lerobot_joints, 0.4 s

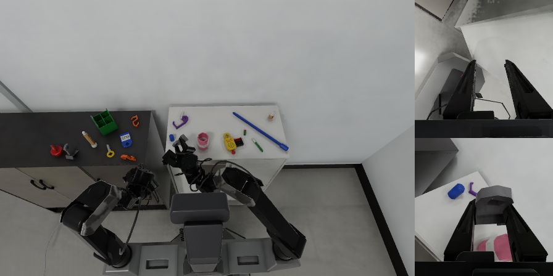R joints 55 136 -74 -57 -35 -46, 406 93 115, 93 35 -12, 32 -60 73, 34. L joints -27 98 -21 -20 6 -60, 262 219 -12, 48 -14 -86, 48 -78 40, 36. Camera -81 -7 958, 52 -3 -86, -4 -100 1
{"right_j1.pos": 55.4, "right_j2.pos": 135.8, "right_j3.pos": -74.1, "right_j4.pos": -56.6, "right_j5.pos": -35.3, "right_j6.pos": -46.2, "right_grip.pos": 32, "left_j1.pos": -26.8, "left_j2.pos": 98.0, "left_j3.pos": -21.2, "left_j4.pos": -19.5, "left_j5.pos": 5.9, "left_j6.pos": -60.4, "left_grip.pos": 34}

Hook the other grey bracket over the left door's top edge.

{"right_j1.pos": 61.8, "right_j2.pos": 139.4, "right_j3.pos": -70.1, "right_j4.pos": -59.2, "right_j5.pos": -41.4, "right_j6.pos": -51.9, "right_grip.pos": 0, "left_j1.pos": -15.0, "left_j2.pos": 95.3, "left_j3.pos": -27.0, "left_j4.pos": -9.6, "left_j5.pos": 2.0, "left_j6.pos": -68.6, "left_grip.pos": 34}
